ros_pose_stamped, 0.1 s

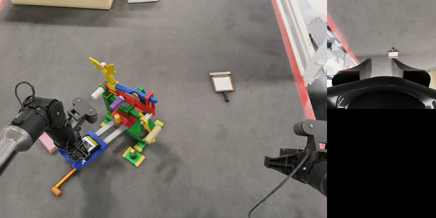R 278 -314 231, 61 -1 -79, 4 100 1, 33. L 353 227 106, 10 -2 -100, 64 76 5, 61. Camera 22 -23 795, 56 0 -83, 1 -100 0
right_pose: {position: {x: 0.2782, y: -0.3138, z: 0.2314}, orientation: {x: 0.019, y: 0.946, z: -0.001, w: 0.322}}
right_gripper: {position: 0.0333}
left_pose: {position: {x: 0.3527, y: 0.2266, z: 0.1062}, orientation: {x: 0.344, y: 0.938, z: 0.007, w: 0.048}}
left_gripper: {position: 0.0613}

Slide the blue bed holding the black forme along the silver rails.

right_pose: {position: {x: 0.2781, y: -0.3139, z: 0.2313}, orientation: {x: 0.019, y: 0.946, z: -0.001, w: 0.322}}
right_gripper: {position: 0.0337}
left_pose: {position: {x: 0.3424, y: 0.2179, z: 0.1074}, orientation: {x: 0.328, y: 0.943, z: 0.004, w: 0.047}}
left_gripper: {position: 0.0586}
